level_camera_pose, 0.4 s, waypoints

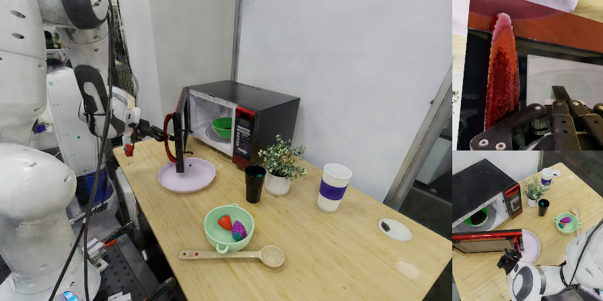R -228 447 882, 76 51 40, -47 2 88, 1. Camera 598, 1 50 87, 100 -1 0
R443612471576551540453502588001

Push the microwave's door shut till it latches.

R465611475570556544446500584000
